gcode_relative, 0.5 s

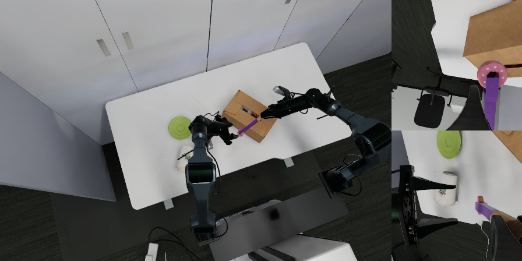R 337 -91 291, 16 69 -71, -15 -69 -71, 16. L 327 50 229, -14 -69 -71, 98 0 -19, 54. Camera 48 321 1455, 26 -9 -96, -32 -95 0

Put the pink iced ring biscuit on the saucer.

T1 G91 G1 X0.0 Y0.0 Z0.0 A0.0 B0.0 C0.0 S0.0
T2 G91 G1 X0.2 Y-0.1 Z-0.3 A0.0 B0.0 C0.0 S53.5
